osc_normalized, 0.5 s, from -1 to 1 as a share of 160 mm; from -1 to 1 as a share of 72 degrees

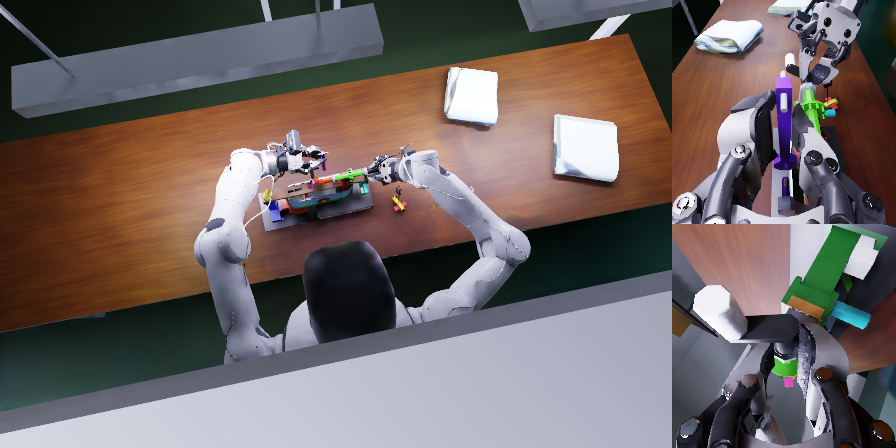R 511 -193 193, 40 48 -78, -88 -2 -47, 18. L 553 -32 284, 0 -99 -13, -100 0 0, 10. Camera 63 16 1425, 23 -4 -97, -20 -98 -1

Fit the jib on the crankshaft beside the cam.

[0.000, 0.000, 0.000, 0.000, 0.000, 0.000, 0.93, -0.002, 0.083, -0.004, -0.005, 0.006, -0.007, 1.00]
